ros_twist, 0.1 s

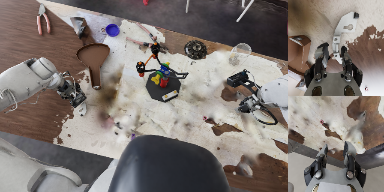R 424 -320 186, 4 3 -100, 63 -78 0, 50. L 364 418 23, -2 -28 -96, -82 56 -14, 36. Camera 159 27 868, 31 7 -95, 22 -98 0

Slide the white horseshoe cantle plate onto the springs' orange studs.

right_twist: {linear: {x: 0.000, y: 0.000, z: 0.000}, angular: {x: 0.00, y: 0.00, z: 0.00}}
right_gripper: {position: 0.051}
left_twist: {linear: {x: 0.000, y: -0.001, z: -0.010}, angular: {x: 0.00, y: 0.00, z: 0.00}}
left_gripper: {position: 0.031}
